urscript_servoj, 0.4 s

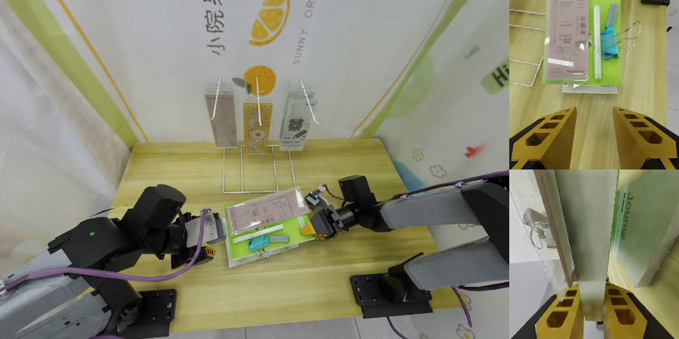R joints 19 90 18 14 -81 32, 138 -109 81, -25 96 -13, 2 -12 -99, 17. L joints -43 49 32 -40 20 31, 124 138 107, 13 -59 -79, -98 -19 -2, 43. Camera -14 54 620, 56 -7 -83, -7 -100 3
servoj([0.3317, 1.5773, 0.3089, 0.2418, -1.4199, 0.5615]) # right
rq_move(209) # right
servoj([-0.7473, 0.8580, 0.5568, -0.7055, 0.3541, 0.5330]) # left
rq_move(137) # left

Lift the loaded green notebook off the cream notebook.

servoj([0.5138, 1.5634, 0.3217, 0.1850, -1.4393, 0.5369]) # right
rq_move(255) # right
servoj([-0.7462, 1.0400, 0.7998, -0.8823, 0.3320, 0.5827]) # left
rq_move(139) # left
